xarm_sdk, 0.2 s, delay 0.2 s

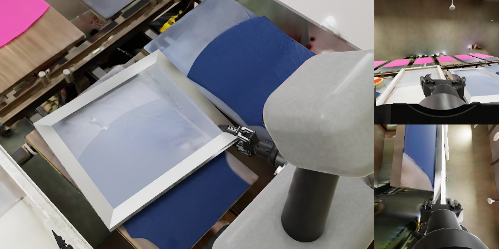R 373 -270 16, 96 19 -19, 19 4 98, 53. L 416 339 235, 93 -24 -27, -24 -97 0, 89. Camera -41 323 1266, 35 -37 -86, -72 -69 0
right.set_servo_cartesian([373.3, -270.2, 16.2, 101.1, -0.2, 101.3])
right.set_gripper_position(509)
left.set_servo_cartesian([415.9, 339.0, 235.1, -179.5, -74.3, -14.6])
left.set_gripper_position(850)

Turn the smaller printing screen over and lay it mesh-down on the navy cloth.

right.set_servo_cartesian([372.6, -268.9, 14.5, 101.0, -0.3, 101.4])
right.set_gripper_position(0)
